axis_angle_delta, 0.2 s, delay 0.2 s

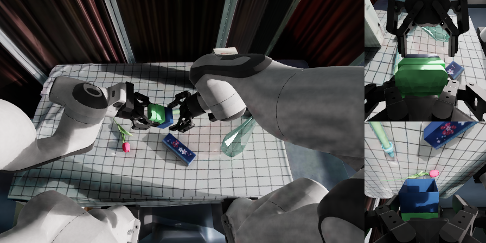R 356 16 198, -4 76 -64, -100 -3 2, 85. L 365 72 204, 3 -74 -67, -100 -4 0, 59. Camera 37 -19 868, 41 -1 -91, -5 -100 -1

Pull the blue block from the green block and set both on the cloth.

right position: 1.1 2.0 -1.5; rotation: 0.70 -0.68 0.23 1.8
left position: 0.0 0.1 0.0; rotation: 0.61 0.51 -0.60 0.1; gripper: 1.9
